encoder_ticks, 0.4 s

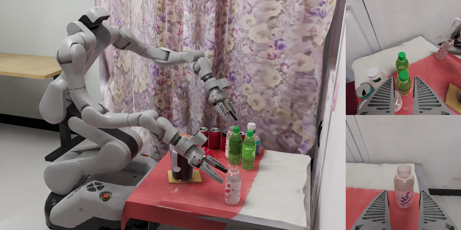R joints -39 -3 0 -90 2 -44 2, 728 -228 125, 83 4 -55, 4 -100 0, 84. L joints 10 50 38 -101 -65 58 5, 677 158 239, 61 -35 -71, -50 -86 0, 51. Camera 1035 -1660 930, -33 88 -34, 94 35 0
1601,2015,2042,1028,2070,1550,2073,84,2166,2620,2482,894,1304,2712,2105,51

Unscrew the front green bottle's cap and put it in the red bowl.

1565,1996,2018,929,2060,1502,2081,89,2132,2559,2543,994,1374,2664,2065,52
